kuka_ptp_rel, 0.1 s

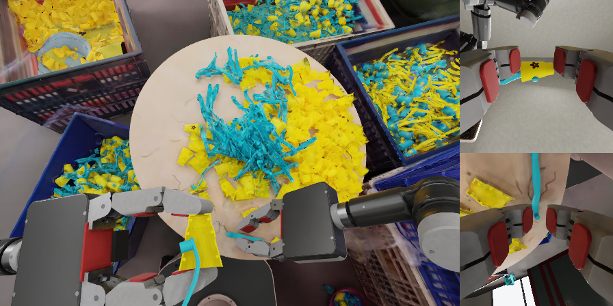R joints -69 95 -125 76 42 -82 -35, 339 -75 42, -15 59 -79, -90 26 36, 26. L joints -112 -93 93 -45 -111 92 -69, 369 17 404, 3 -92 39, 100 4 0, 51. Camera 393 9 668, 27 -10 -96, -7 -99 9

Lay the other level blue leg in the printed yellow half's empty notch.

R: PTP_REL {A1 -0.57, A2 1.42, A3 -5.62, A4 3.30, A5 -6.13, A6 -3.50, A7 5.68}
R: GRIP(25.3)
L: GRIP(50.8)
